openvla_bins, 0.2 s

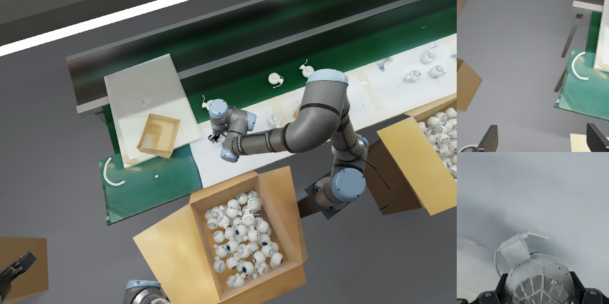R -39 -79 1407, 0 31 95, -68 70 -23, 63. L -589 310 776, -28 -11 95, 81 -56 17, 87. Camera 1379, 0 -31 -95

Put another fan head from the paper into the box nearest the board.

114 181 106 128 119 99 64 128 128 128 128 128 128 254
